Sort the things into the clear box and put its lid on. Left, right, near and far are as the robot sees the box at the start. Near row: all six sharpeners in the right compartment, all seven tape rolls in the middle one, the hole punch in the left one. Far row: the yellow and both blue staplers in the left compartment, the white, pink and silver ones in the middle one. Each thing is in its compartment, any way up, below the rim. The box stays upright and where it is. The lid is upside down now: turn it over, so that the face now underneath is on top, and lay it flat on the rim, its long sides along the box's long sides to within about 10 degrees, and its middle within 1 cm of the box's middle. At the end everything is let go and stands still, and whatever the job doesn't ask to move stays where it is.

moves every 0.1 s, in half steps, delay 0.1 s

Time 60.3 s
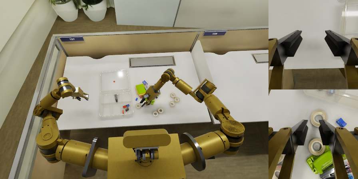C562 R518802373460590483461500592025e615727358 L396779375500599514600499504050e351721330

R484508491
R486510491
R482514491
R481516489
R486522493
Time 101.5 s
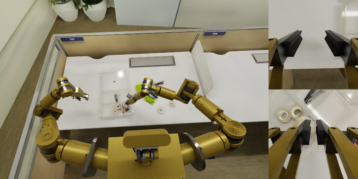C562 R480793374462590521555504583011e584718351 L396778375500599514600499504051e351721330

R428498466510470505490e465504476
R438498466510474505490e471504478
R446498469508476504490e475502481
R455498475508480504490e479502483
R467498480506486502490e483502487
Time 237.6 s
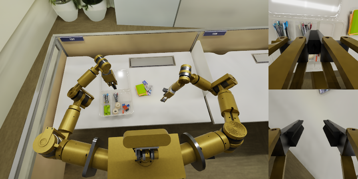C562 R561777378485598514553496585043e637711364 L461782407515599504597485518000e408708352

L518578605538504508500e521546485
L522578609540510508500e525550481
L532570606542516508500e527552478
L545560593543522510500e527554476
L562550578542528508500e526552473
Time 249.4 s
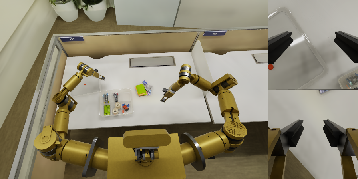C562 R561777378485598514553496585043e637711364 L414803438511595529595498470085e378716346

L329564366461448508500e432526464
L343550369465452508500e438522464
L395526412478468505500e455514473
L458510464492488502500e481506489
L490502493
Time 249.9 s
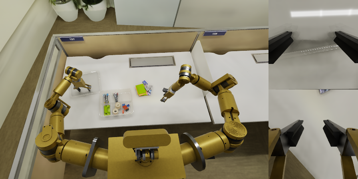C562 R561777378485598514553496585043e637711364 L382813413500600507600499505085e367720341

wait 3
L502502500
L502504500
L502504500
L502504500
L502504502
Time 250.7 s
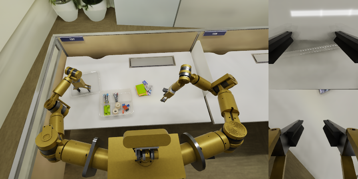C562 R561777378485598514553496585043e637711364 L382814412500600507600499505085e367721340

L502506500
L504506500
L504504500
L504504500
L502504500
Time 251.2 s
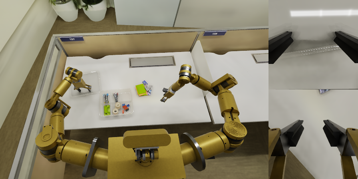C562 R561777378485598514553496585043e637711364 L383815413501600507600499505085e367721340

L502504500
L502506502
L502504500
L502504500
L500506500
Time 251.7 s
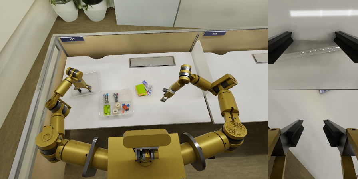C562 R561777378485598514553496585043e637711364 L383816413500600507600499505085e368721341

L500500500
L500500500
L500500500
L502496500
L502496500
hold
L498500496
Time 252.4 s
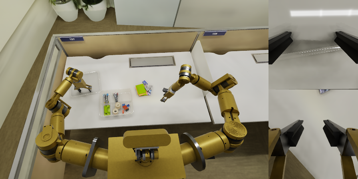C562 R561777378485598514553496585043e637711364 L384816413500600507600499505087e367722340

L498502492
L499502484
L497502474
L496502472
L496502472
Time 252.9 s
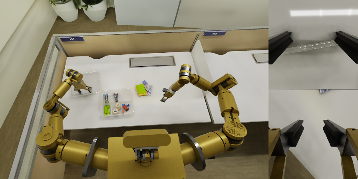C562 R561777378485598514553496585043e637711364 L384816408500600507600499505087e364723337

L496502470
L496502472
L495502474
L498500472
L498500472
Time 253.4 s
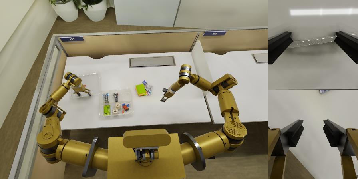C562 R561777378485598514553496585043e637711364 L384816401501600507600499505087e357725332

L496502472
L496502472
L496502470
L497502480
L497502480
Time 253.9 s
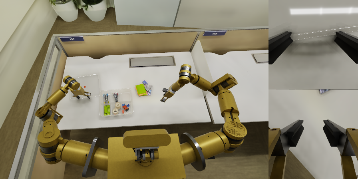C562 R561777378485598514553496585043e637711364 L383816394501600507600499504087e352727327

L497500474
L498502470
L498502470
L496502470
L496502472
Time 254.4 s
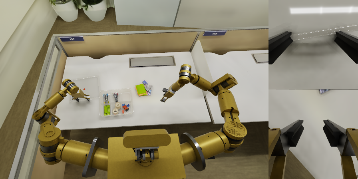C562 R561777378485598514553496585043e637711364 L383816387501600507600499504087e348727323

L497502480
L497502478
L497500474
L498500470
L498502472
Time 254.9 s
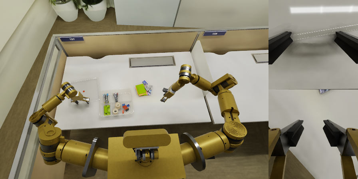C562 R561777378485598514553496585043e637711364 L382816381500600507600499505087e345727319

L495502474
L497502476
L497502478
L499500486
L500484500
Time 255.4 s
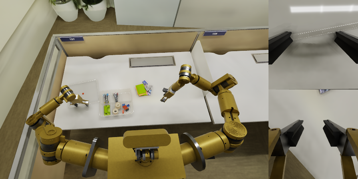C562 R561777378485598514553496585043e637711364 L382816376500600507600499505087e342727315

L499468510
L501460512
L501458512
L502476508
L502492504
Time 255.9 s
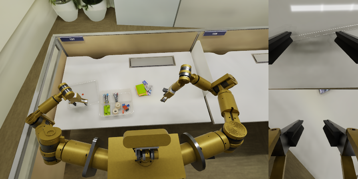C562 R561777378485598514553496585043e637711364 L381809376500600506600500505087e342725317

hold
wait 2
L503500510e504500504
L506506532504498496500e510502509
L510510563508498494500e515506515
L509514587512498495500e523508523
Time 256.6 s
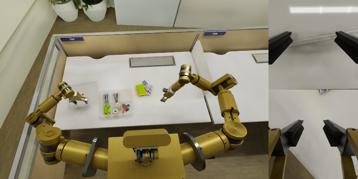C562 R561777378485598514553496585043e637711364 L382810383502600509600497506087e344725320

L510516611516496493500e530508528
L503516622516496493500e536506534
L495514630518498497500e540506538
L486512635522498499500e544504539
L477508629522498501500e544502537
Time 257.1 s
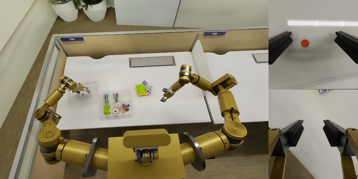C562 R561777378485598514553496585043e637711364 L381814417506596527599492507087e353727327

L467506618520500505500e546500537
L464502606518500507500e544498535
L467496590518500509500e538496528
L500500500500500500500
L500500500500500500500
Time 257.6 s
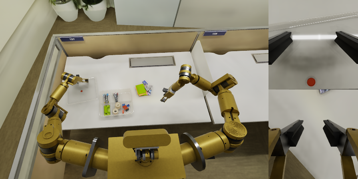C562 R561777378485598514553496585043e637711364 L376814436503592538600495506087e361727334

L490494537510504505500
L493500512
hold
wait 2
L500478500
L500456500
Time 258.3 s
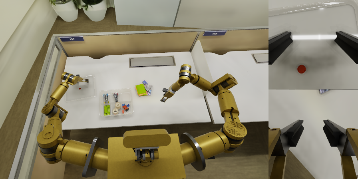C562 R561777378485598514553496585043e637711364 L374813439501591541600497504087e360727333

L495468514508500500500
L487490525514500501500
L483500523514500503500
L483502521514500503500
L489504515510500503500
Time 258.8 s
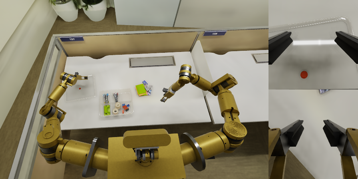C562 R561777378485598514553496585043e637711364 L372807446501586551600497504087e358727331

L487504513510498503500
L487502521514500503500
L485504519514500503500
L485504519514500503500
L487504515510500503500
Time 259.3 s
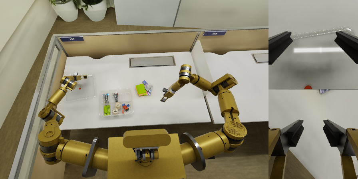C562 R561777378485598514553496585043e637711364 L369807452498579562600499504087e355731327

L487506513508500500500
L489502519510500501500
L487504517510498503500
L489504515508500502500
L491504514506500500500
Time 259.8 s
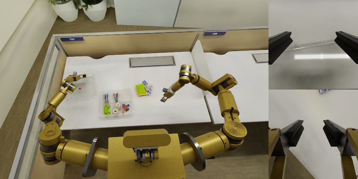C562 R561777378485598514553496585043e637711364 L366807457497573569600500505087e355733325

L491502514506500500500
L496502508
L496504506
L495504510
L495504510
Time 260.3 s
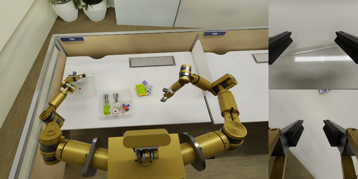C562 R561777378485598514553496585043e637711364 L363809459497571570600500505087e356734325

L497504510
L498504508
L498502508
L498502508
L498502506
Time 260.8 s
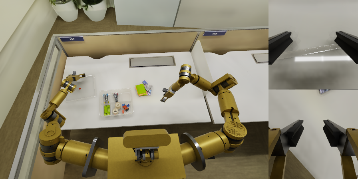C562 R561777378485598514553496585043e637711364 L362810461497571570600500505087e358734327

L498502506
L498502506
L500502504
L500502504
L498502504
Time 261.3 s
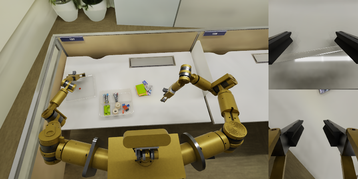C562 R561777378485598514553496585043e637711364 L362810462497571570600500505087e359733328

L498500504
L500500504
L500502504
L500502504
L498502504
